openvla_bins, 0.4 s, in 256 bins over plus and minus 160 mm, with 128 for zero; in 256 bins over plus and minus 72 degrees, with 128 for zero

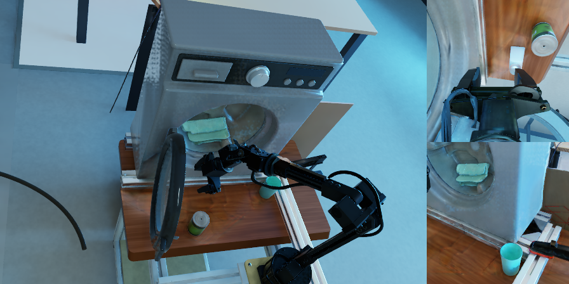R -29 91 943, -64 40 66, 18 91 -37, 50. Camera 918, 31 -58 -75

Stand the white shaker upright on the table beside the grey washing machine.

115 149 131 115 123 123 255
